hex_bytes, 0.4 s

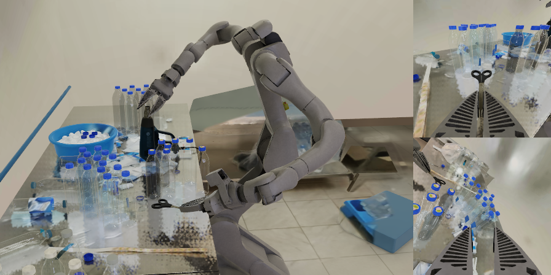R -263 544 1829, -50 50 -71, -79 -60 13, 46. L -77 760 1375, -79 44 43, 48 1 88, 9. Base. Camera 845, 0 34 94, 100 0 0

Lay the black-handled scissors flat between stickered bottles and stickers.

80080080080080080099C56A7DA8FE81A8117D7FFF800800800
